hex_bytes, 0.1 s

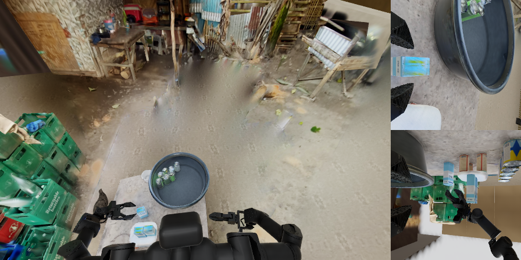R 84 1209 338, -99 9 11, -9 -100 0, 37. L -453 1287 402, 77 58 28, 34 0 -94, 56. Camera 1442, -1 73 68, 100 1 0

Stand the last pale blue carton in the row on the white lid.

80080080080080080098B7B77FB896800800800669
